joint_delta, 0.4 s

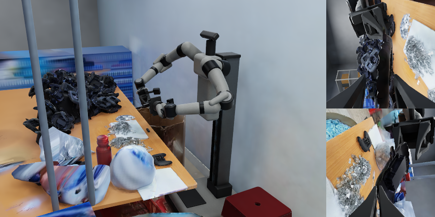R joints -37 59 -55 -101 -33 -51 0, 387 -50 200, 9 96 -28, 32 23 92, 3. L joints -15 59 -23 -113 -40 -56 -5, 402 60 231, 13 -97 -20, -10 19 -98, 36. Camera 933 1689 832, -33 -88 -34, -94 35 0

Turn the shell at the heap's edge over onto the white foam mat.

R500500500500500500500498 L498502498499501502496472
